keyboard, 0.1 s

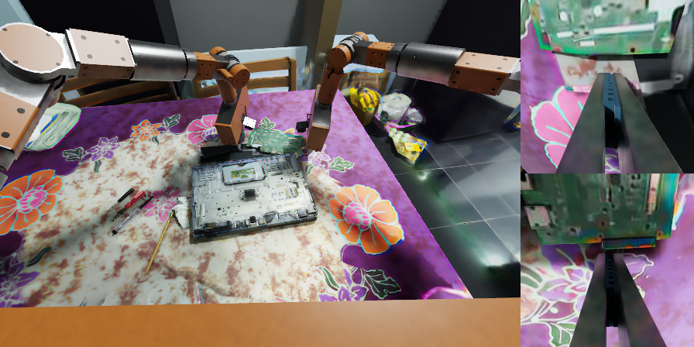R 154 532 548, -4 99 11, 21 -10 97, 0. L -60 534 590, 10 97 23, -21 24 -95, 0. Base. Head 0 52. Camera 552, 0 77 63, 100 0 0

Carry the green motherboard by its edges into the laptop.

R> a4 f1 w1 L> d5 s1
